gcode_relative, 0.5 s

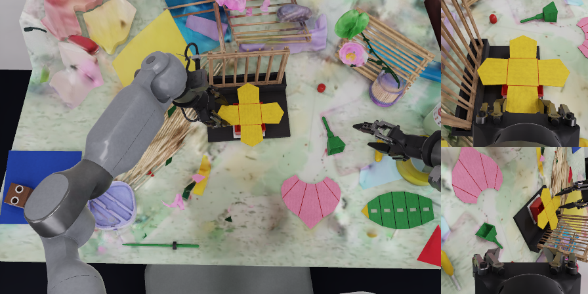R 453 -335 180, 47 54 -70, 41 58 71, 77. L 575 -29 84, -2 -51 -86, -100 4 0, 55. Camera 124 37 1326, 28 -3 -96, -11 -99 0

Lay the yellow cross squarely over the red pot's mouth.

T1 G91 G1 X0.0 Y0.0 Z0.0 A0.0 B0.0 C0.0 S78.0
T2 G91 G1 X0.7 Y-0.1 Z-8.7 A0.0 B0.0 C0.0 S41.4
